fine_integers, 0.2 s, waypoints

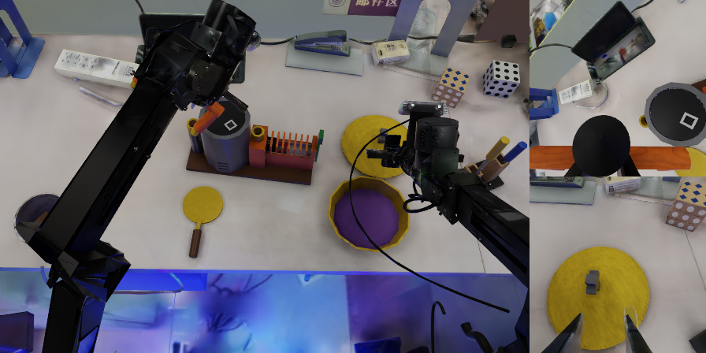R 456 -275 101, 76 -3 -65, -6 -100 -2, 33. L 488 101 271, 68 17 -71, -39 -74 -55, 19. Camera -11 8 840, 47 -2 -88, -2 -100 1
45575,-27516,10074,28478,-999,13099,3291,48793,10087,27111,-24417,8247,-8916,1884

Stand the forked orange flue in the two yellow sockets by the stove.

46383,-26832,9758,28457,-1427,12606,3422,49029,7487,28118,-25141,6504,-10931,0
